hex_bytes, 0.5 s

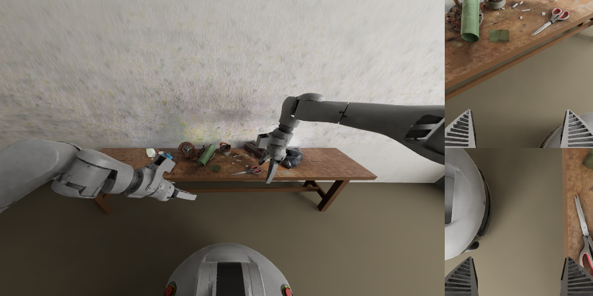R 216 453 473, -17 99 0, -2 0 100, 119. L -171 454 357, 31 81 50, 85 0 -52, 119. Base. Camera 638, 0 54 84, 100 0 0

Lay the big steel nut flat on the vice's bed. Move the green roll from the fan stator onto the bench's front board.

80080080080080080001E80080080080680580600A9447F0803
